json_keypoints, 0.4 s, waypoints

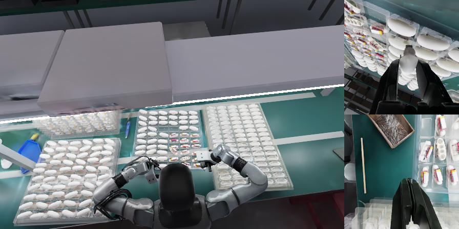R 218 -143 136, -8 49 -87, 99 -5 -11, 0. L 269 114 114, 43 -26 -86, -10 94 -33, 22. Camera -89 20 1079, 57 -3 -82, -9 -100 -3
{"right": {"points": [227.4, -201.4, 239.9, 208.2, -142.3, 136.7, 228.0, -143.3, 134.5]}, "left": {"points": [216.6, 145.2, 217.5, 266.4, 133.7, 106.9, 270.6, 94.0, 121.0]}}

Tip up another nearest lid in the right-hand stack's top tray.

{"right": {"points": [173.2, -276.8, 246.0, 162.3, -252.4, 128.6, 182.3, -253.7, 128.2]}, "left": {"points": [216.5, 145.1, 217.5, 266.7, 130.4, 108.0, 270.2, 97.1, 119.9]}}
